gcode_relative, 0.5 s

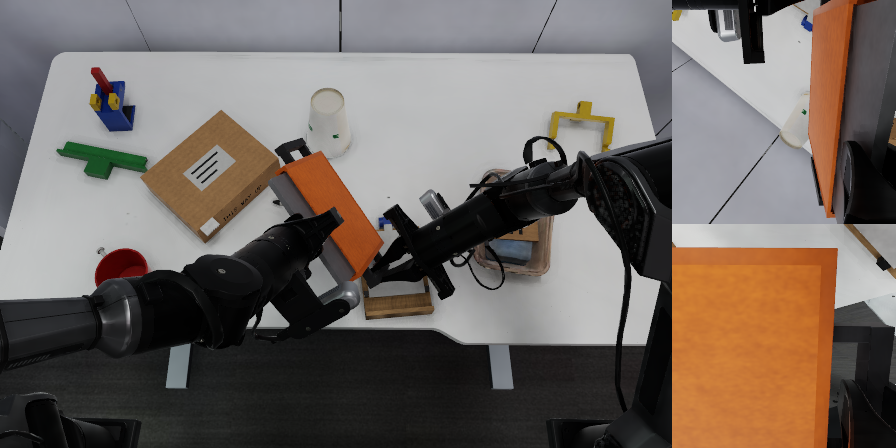R 240 -56 129, -23 72 -66, -73 -57 -38, 11. L 249 42 256, 59 -27 -76, -33 78 -53, 7. Camera 10 -2 857, 39 2 -92, 1 -100 -1

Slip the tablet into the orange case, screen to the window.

T1 G91 G1 X-0.3 Y0.0 Z0.0 A0.2 B0.3 C-0.2 S0.0
T2 G91 G1 X10.5 Y-5.5 Z-11.4 A0.0 B0.0 C0.0 S0.0
